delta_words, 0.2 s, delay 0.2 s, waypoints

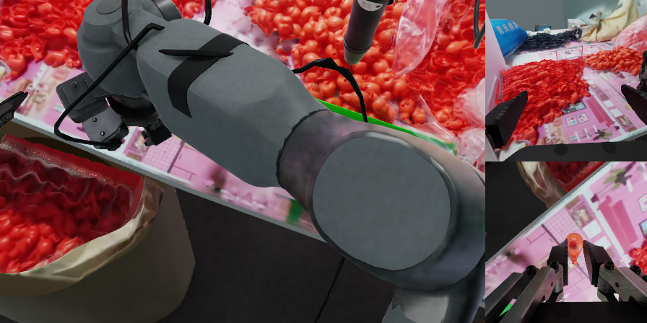R -125 892 388, -2 99 15, -52 -14 84, 20. L -308 780 426, 62 26 74, 77 -3 -64, 100. Camera 959, 0 93 36, 100 0 0

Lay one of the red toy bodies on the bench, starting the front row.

R left 18 down 9 away 4 tipnear 1 ccw 9 tipleft 1 close 12
